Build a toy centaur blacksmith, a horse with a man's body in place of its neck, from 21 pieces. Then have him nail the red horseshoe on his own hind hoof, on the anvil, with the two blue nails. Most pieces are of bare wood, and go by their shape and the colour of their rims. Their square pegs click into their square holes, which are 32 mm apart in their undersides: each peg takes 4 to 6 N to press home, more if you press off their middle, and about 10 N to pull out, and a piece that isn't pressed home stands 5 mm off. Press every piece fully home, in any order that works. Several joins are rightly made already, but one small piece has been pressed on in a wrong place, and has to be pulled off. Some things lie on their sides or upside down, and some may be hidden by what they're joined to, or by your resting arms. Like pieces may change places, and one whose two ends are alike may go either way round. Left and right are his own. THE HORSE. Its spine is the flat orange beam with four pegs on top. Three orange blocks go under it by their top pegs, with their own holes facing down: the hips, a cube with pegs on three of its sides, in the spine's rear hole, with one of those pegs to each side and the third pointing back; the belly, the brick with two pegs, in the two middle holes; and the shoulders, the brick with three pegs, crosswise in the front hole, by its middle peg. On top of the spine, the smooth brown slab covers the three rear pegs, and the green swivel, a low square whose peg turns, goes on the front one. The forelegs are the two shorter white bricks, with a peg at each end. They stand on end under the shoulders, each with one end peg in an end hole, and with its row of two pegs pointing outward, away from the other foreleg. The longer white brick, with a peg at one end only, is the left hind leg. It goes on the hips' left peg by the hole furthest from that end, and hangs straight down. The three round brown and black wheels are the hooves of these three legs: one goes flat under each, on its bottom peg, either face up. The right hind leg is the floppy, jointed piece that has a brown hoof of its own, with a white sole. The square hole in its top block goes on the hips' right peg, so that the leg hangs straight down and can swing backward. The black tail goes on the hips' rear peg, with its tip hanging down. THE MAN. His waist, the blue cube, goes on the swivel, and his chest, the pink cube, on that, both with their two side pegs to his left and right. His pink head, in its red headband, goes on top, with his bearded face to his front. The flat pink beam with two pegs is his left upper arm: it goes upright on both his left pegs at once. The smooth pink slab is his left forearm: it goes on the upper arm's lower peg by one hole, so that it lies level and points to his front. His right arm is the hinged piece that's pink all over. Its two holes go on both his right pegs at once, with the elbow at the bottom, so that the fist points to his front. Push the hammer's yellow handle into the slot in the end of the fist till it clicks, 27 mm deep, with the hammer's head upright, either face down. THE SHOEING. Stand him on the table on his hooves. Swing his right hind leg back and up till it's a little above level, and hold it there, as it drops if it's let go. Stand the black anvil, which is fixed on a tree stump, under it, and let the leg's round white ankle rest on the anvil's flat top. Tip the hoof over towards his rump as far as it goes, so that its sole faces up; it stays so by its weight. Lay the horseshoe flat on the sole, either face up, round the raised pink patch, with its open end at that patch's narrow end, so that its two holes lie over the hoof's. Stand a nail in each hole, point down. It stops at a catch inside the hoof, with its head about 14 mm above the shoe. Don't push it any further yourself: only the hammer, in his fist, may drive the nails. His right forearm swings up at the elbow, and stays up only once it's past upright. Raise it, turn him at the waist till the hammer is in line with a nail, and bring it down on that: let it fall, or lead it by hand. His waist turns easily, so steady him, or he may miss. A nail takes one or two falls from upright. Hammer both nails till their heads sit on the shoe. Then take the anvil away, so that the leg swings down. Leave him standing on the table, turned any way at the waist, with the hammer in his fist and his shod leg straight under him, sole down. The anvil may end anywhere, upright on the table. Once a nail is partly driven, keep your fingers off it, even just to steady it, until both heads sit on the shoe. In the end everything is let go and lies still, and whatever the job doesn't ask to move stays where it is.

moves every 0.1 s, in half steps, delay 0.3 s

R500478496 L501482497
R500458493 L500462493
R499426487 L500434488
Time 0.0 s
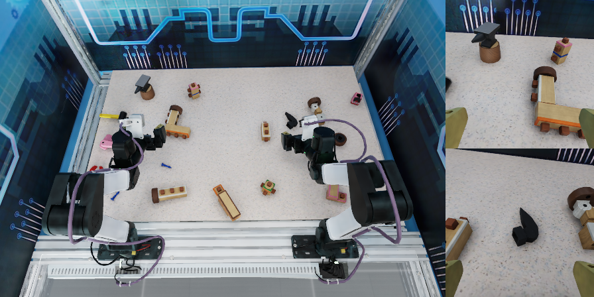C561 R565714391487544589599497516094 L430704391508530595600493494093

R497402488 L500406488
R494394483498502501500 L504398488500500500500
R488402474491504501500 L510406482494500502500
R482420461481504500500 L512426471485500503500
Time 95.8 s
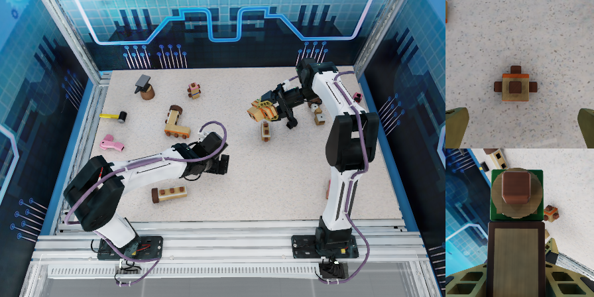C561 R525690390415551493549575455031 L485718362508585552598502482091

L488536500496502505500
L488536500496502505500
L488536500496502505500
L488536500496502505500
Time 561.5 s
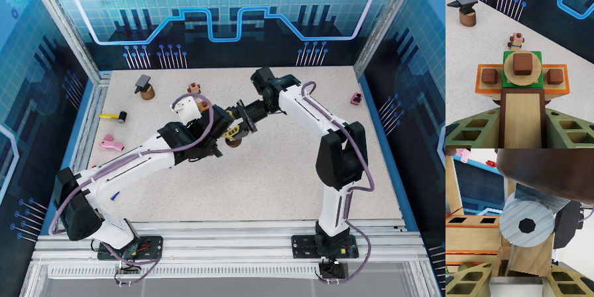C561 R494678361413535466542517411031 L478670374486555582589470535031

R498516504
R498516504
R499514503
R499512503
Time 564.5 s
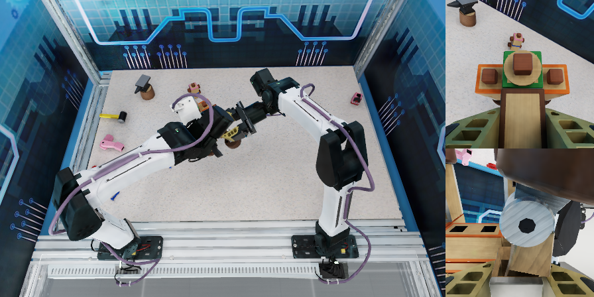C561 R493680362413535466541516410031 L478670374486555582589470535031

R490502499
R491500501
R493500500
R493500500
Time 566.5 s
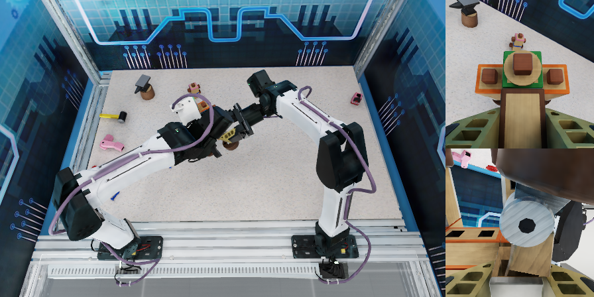C561 R491681361413536467541515410031 L478671374485555582589471535031

L504498502
L504498502
R495502496498500501490 L510490505503500491490
R493506493 L516480506506500484490
R490510488496498500490 L523472509510500479490
R489512483493496500490 L529464512512500474490
R488514481491494497490 L533456514516500469490
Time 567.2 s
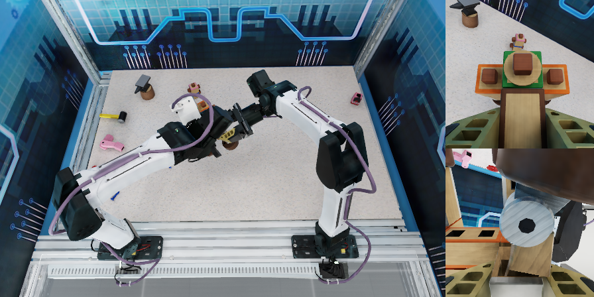C561 R491681361413536467540516410031 L477671374485555582589471536031

R490516480489496498490 L537448517520498464490
R488518477488494496490 L542442521521498458490
R487520475488494496490 L545436521523498454490
R485522474487494494490 L548432524525498453490
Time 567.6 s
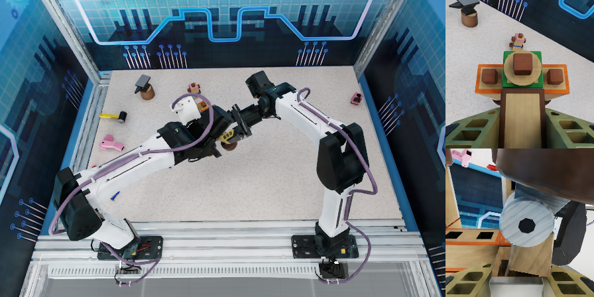C561 R490682361413536467540517410031 L478671374485555582589471535031

R484524472487494494490 L551426524527498449490
R483526470487492494490 L555422527528498447490
R482528469486492493490 L558416527530498443490
R481528467486492493490 L559414529530498440490
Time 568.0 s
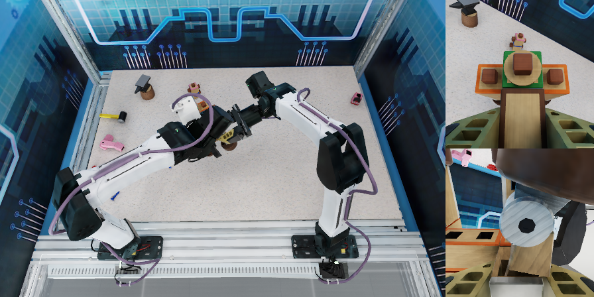C561 R490682361412536467540517410031 L478671374485555582589471535031

R481528467486492493490 L559414529530498440490
R481528467486492493490 L559414529530498440490
R481528467486492493490 L559414529530498440490
R481528467486492493490 L559414529532498442490
R481528467486492493490 L561414528532498442490
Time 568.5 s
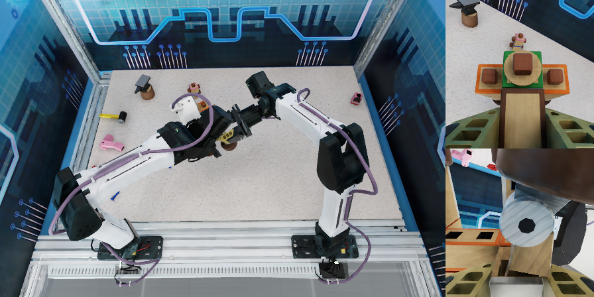C561 R490682361412535468540517410031 L478671374485555582589471535031

R481528467486492493490 L561414528530498440490
R481528467486492493490 L561414528530498440490
R483528466486492493490 L561414528532498442490
R481528467486492493490 L561414528530498440490
R481528467486492493490 L561414528532498442490
R485526469486492493490 L552422526528498447490
R486524471487492494490 L546428523526496452490
R487520473487494494490 L540436522523496459490
R489518476487494494490 L533442519522496464490
R492516477488494496490 L528448518518496469490
R493514478488494496490 L520454516517496475490
R494512480489496498490 L513462513514496481490
R496508483489496498490 L508468512512496485490
R496508483489496498490 L508468512512496485490
R499506484489496498490 L504472509511496491490
R500506486490496499490 L498478508508496495490
R501504487490498499490 L495480508508496497490
R501502487490498499490 L492486505506496501490
R502500489490498499490 L486490504505494504490
R503500491491498501490 L483494504503494508490
R503498491491498501490 L483494504503494508490
R503500491491498501490 L483494504503494508490
R503498491491498501490 L485494503503496508490
R503498491491498501490 L485494503503496508490
R503498491491498501490 L485494503503496508490
R503498491491498501490 L487494501503496508490
R503498491491498501490 L487494501503496508490
R503498491491498501490 L487494501503496508490
R503498491491498501490 L487494501503496508490
R503498491491498501490 L487494501503496508490
R503498491491498501490 L487494501503496508490
R503498491491498501490 L487494501503496508490
R503498491491498501490 L487494501502496506490
R503498493491498501490 L487494501502496506490
R503500493493498500490 L487496501502496506490
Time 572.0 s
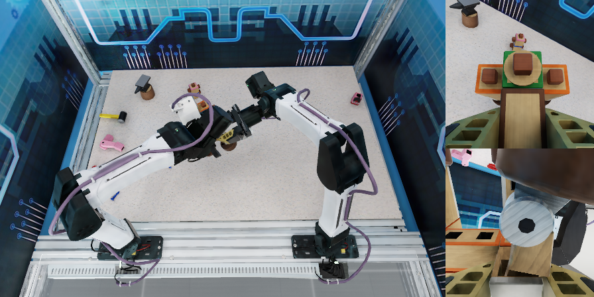C561 R490682361412535468540517410031 L477671374485555582589472535031

R503500493493498500490 L487496501502496506490
R503500493493500500490 L488496503503496505490
R504500495493500500490 L488496503503496505490
R502500496493498500490 L486496504503496505490
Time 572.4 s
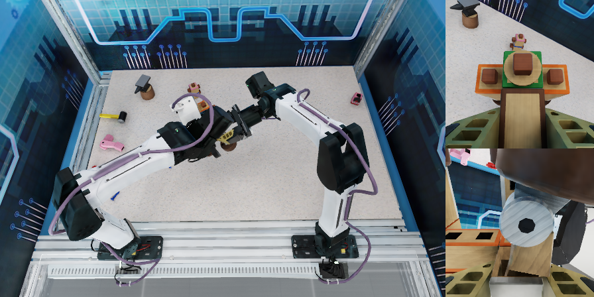C561 R490681360412534467540516410031 L478670374485555582589472535031

R502500496 L486496504503496505490
R502500496493498500490 L486496504503496505490
R502500496493500500490 L486498504502496503490
R502500496493500500490 L486496504502496503490
R502500496 L486498504502496503490
R502500496 L488498503502496503490
R502500496 L488498503502496503490
R502500496 L488496503502496503490
R502500496 L486498504502496503490
R502500496 L488498503502496503490
R501504497494498499490 L495492503503496498490
R499508498 L503486505505498492490
R497510499496500498490 L512480504507500488490
R496514500499500498490 L518474505508500483490
R494516502501500497490 L528470506509502477490
R492520503 L535464506510504472490
R492524503501500494490 L542458506512504466490
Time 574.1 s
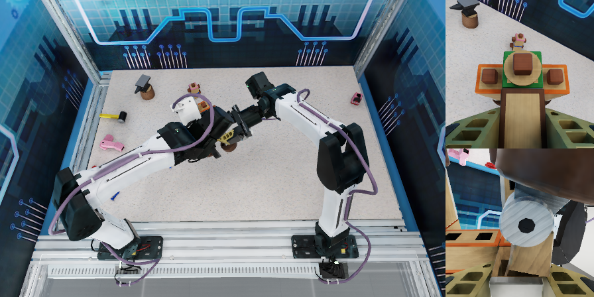C561 R490681360412534466540515410031 L478670374485555582590473535031

R491526504503500493490 L549452509513506461490
R489530505503500493490 L554448510514506455490
R489532505503500493490 L559444510515508453490
R487534506505500492490 L563442509515508450490
R487536506505500492490 L569438511516508447490
R485538507505500492490 L573436510518510443490
R484540508506500491490 L579432511519510440490
R484540508506500491490 L579430511518510439490
R484540508506500491490 L579430511518510439490
R484540508506500491490 L579430511518510439490
R484540508506500491490 L579430511518510439490
R484540508506500491490 L579430511518510439490
R484540508506500491490 L579430511518510439490
R484540508506500491490 L579430511518510439490
R484540508506500491490 L579430511518510439490
R484540508506500491490 L579430511518510439490
R484540508506500491490 L579430511518510439490
R484540508506500491490 L579430511518510439490
R487536509506500491490 L570438510517510444490
R488534508505500492490 L565444508514508451490
R488530508505500492490 L556450507512508456490
R491528508505500492490 L549456506511508462490
R491524508504500495490 L543462504510506467490
R493520507504500495490 L535468503508506471490
R495518508 L528474503505504478490
R495514508 L522480500504504483490
R498512508502502496490 L514486500502504489490
R498508508 L508492497501502494490
R498510508 L508492497500502493490
R500506507 L502496496499502498490
R501504509503502498490 L498500497498502501490
R501502509 L494504494496502505490
R503500508 L491508494495500508490
R504500509503502501490 L487510491495500510490
R504498509 L483514492493500514490
R504496509 L483514492493500514490
R504498509 L483514492493500514490
R504498509 L483516492493500514490
R504498509 L483516492493500514490
R504498509 L483516492494500513490
R504498509 L483516492494500513490
R504498509 L483516492494500513490
R504498509 L483516492493500514490
R504498509 L483516492493500514490
R504498509 L484514494494500513490
R504498509 L486514493494500513490
R504498509 L484514494494500513490
R502498506 L484514494494500513490
R502498506 L484514494494500513490
R502498506 L484514494494500513490
R502498506 L484514494494500513490
R499504510504502500540 L500506496498502504490
R496510512507502496540 L512496497500504493490
R495518518510504494540 L529488498503504479490
R493528523513504491524 L558474505509506459490
R495528525513504491516 L559472507510506456490
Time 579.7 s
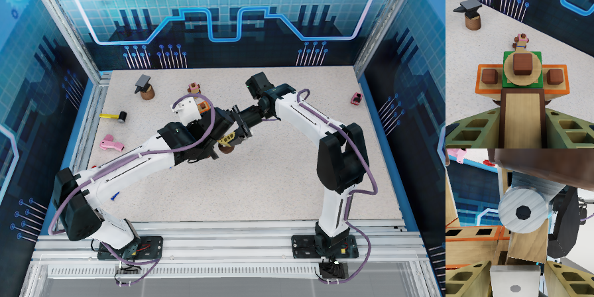C561 R490681359412532465541514410056 L476671373482555581591479535031

R495526525513504491505 L556472509508506457490
R511522531513506491500 L556474509508506457490
R525516536513506491500 L556474509508506457490
R552516540513506487500 L556474509508506457490
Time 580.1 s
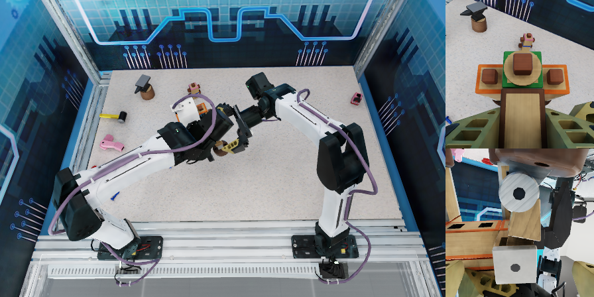C561 R490680359412532465541513410092 L475671372480556581592482535031

R575518542514508484500 L556474509508506457490
R587536525512512474500 L556474509508506457490
R592554503508514464500 L553474509510506460490
R584560491509514459500 L546474509509504466490
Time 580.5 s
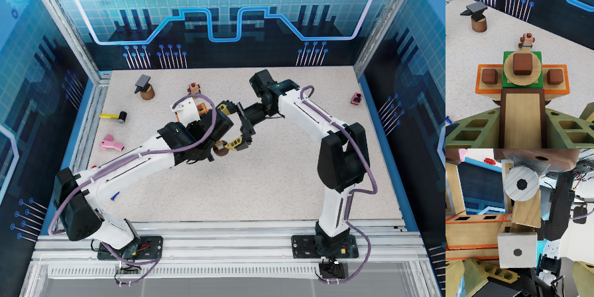C561 R494678361412533466540514409092 L475671372481556581592482535031

R590558481511516455500 L538474507509504473490
R594554483514516451500 L529476505508504479490
R588556486513516454500 L528476506506504480490
R592562488511516450500 L532482513505510482490
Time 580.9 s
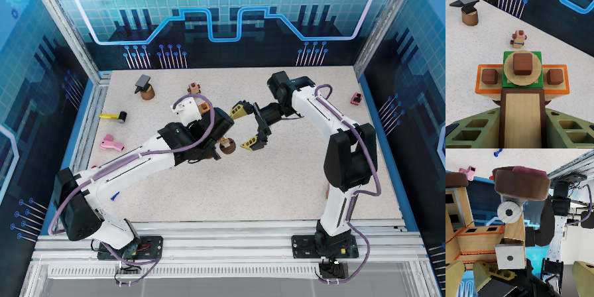C561 R506681361413540471534507406092 L478671373486556581590473534031

R596568486510516449500 L535486521505514485490
R591564487508516450500 L536488527504518488490
R596562486508516450500 L538494533503522493490
R601564483507516448500 L536502538502524499490
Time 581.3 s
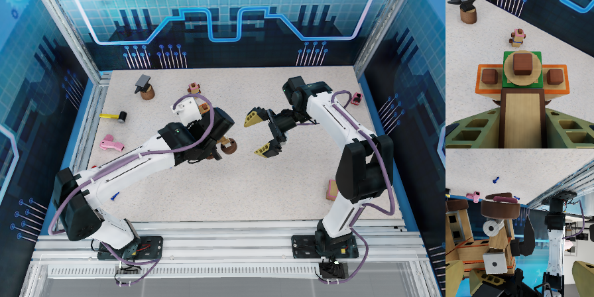C561 R517685357418552479527503404092 L479671373487557581590472534031

R597562485505516449500 L538506540502524499490
R601562483506516446500 L544514546499530503490
R605562482505516445500 L550524551498534504490
R602560482504516447500 L550530551497534507490
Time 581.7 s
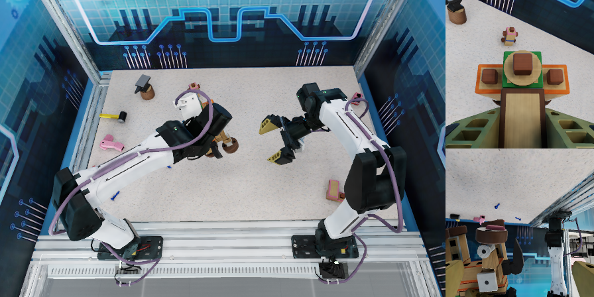C561 R529690354425564485519499402092 L481671375493558581592473527031

R607562481502516447500 L553532554497538507490
R610562479500516445500 L559528555497540507490
R606560480500516445500 L559524555498540504490
R609558478500516445500 L560520557500540504490
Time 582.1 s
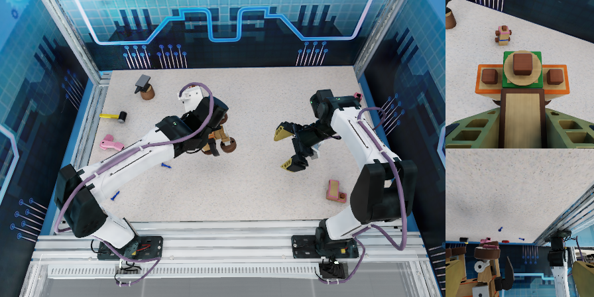C561 R540695351435575491510497401092 L482674380497560580596480518031

R614558474499516443500 L563510562501544502490
R611556476499516446500 L563498562504542500490
R615554476498516444500 L564496563504542500490
R617554475498516442500 L566500562504544500490
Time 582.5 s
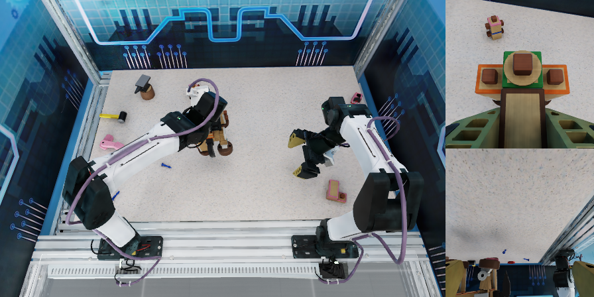C561 R551700347446584496501495400092 L484681385502566575599491505031

R614552477499514443500 L564504559504542500490
R615550476498514442500 L561508558503544501490
R622550479500516441500 L562510560501544502490
R618546484501514442500 L560506557502542499490
